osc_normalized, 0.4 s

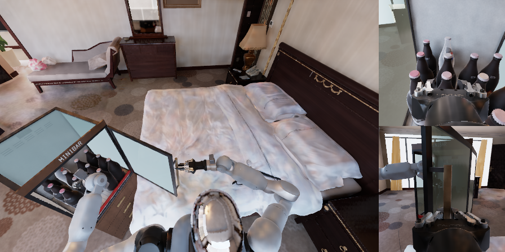R 388 152 419, -2 99 -14, 100 2 0, 17. L 334 791 339, 29 79 -54, 94 -34 1, 55. Camera -68 73 1261, 70 0 -72, 1 -100 1

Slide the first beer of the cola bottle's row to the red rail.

[0.000, 0.002, 0.000, 0.000, 0.000, 0.000, 1.00, 0.066, 0.156, -0.146, 0.000, 0.000, 0.000, -0.10]
